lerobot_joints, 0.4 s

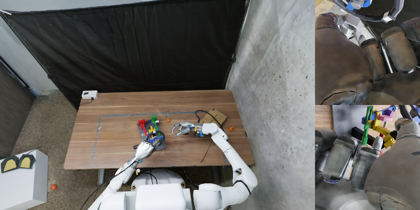R joints -42 -63 -20 -106 34 -15 46, 460 -121 205, -48 77 -43, -82 -23 52, 31, tips -43 -144 232, -40 -184 233, -13 -144 130, 6 -146 130, 25 -150 123. L joints 88 44 13 -141 74 -2 15, 376 6 246, 63 -50 -59, 55 -25 80, 43, tips -39 138 237, -40 191 237, -12 143 138, 9 144 134, 28 149 125. Camera -86 2 1391, 56 -1 -83, -4 -100 -2
{"right_j1.pos": -41.9, "right_j2.pos": -62.5, "right_j3.pos": -20.2, "right_j4.pos": -105.9, "right_j5.pos": 33.8, "right_j6.pos": -14.8, "right_j7.pos": 46.1, "right_grip.pos": 33, "right_thumb_x.pos": -42.7, "right_thumb_y.pos": -143.9, "right_thumb_z.pos": 231.9, "right_index_x.pos": -40.1, "right_index_y.pos": -183.7, "right_index_z.pos": 233.3, "right_middle_x.pos": -13.3, "right_middle_y.pos": -144.2, "right_middle_z.pos": 130.4, "right_ring_x.pos": 6.0, "right_ring_y.pos": -145.7, "right_ring_z.pos": 130.1, "right_little_x.pos": 24.7, "right_little_y.pos": -150.5, "right_little_z.pos": 122.7, "left_j1.pos": 87.8, "left_j2.pos": 44.1, "left_j3.pos": 13.0, "left_j4.pos": -140.6, "left_j5.pos": 74.2, "left_j6.pos": -2.2, "left_j7.pos": 14.8, "left_grip.pos": 46, "left_thumb_x.pos": -39.0, "left_thumb_y.pos": 137.6, "left_thumb_z.pos": 236.6, "left_index_x.pos": -39.6, "left_index_y.pos": 190.7, "left_index_z.pos": 236.6, "left_middle_x.pos": -12.1, "left_middle_y.pos": 143.0, "left_middle_z.pos": 138.0, "left_ring_x.pos": 8.6, "left_ring_y.pos": 144.0, "left_ring_z.pos": 133.6, "left_little_x.pos": 28.4, "left_little_y.pos": 149.3, "left_little_z.pos": 125.4}

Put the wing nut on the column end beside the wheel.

{"right_j1.pos": -41.9, "right_j2.pos": -62.5, "right_j3.pos": -20.2, "right_j4.pos": -105.9, "right_j5.pos": 33.8, "right_j6.pos": -14.8, "right_j7.pos": 46.1, "right_grip.pos": 36, "right_thumb_x.pos": -42.7, "right_thumb_y.pos": -144.0, "right_thumb_z.pos": 231.9, "right_index_x.pos": -40.0, "right_index_y.pos": -183.3, "right_index_z.pos": 233.2, "right_middle_x.pos": -13.3, "right_middle_y.pos": -144.2, "right_middle_z.pos": 130.4, "right_ring_x.pos": 6.0, "right_ring_y.pos": -145.7, "right_ring_z.pos": 130.1, "right_little_x.pos": 24.7, "right_little_y.pos": -150.5, "right_little_z.pos": 122.7, "left_j1.pos": 87.1, "left_j2.pos": 43.8, "left_j3.pos": 13.7, "left_j4.pos": -139.6, "left_j5.pos": 74.7, "left_j6.pos": -2.5, "left_j7.pos": 15.5, "left_grip.pos": 0, "left_thumb_x.pos": -39.2, "left_thumb_y.pos": 137.1, "left_thumb_z.pos": 236.7, "left_index_x.pos": -39.5, "left_index_y.pos": 190.2, "left_index_z.pos": 236.6, "left_middle_x.pos": -12.1, "left_middle_y.pos": 143.0, "left_middle_z.pos": 138.0, "left_ring_x.pos": 8.7, "left_ring_y.pos": 143.8, "left_ring_z.pos": 133.7, "left_little_x.pos": 28.3, "left_little_y.pos": 149.5, "left_little_z.pos": 125.3}
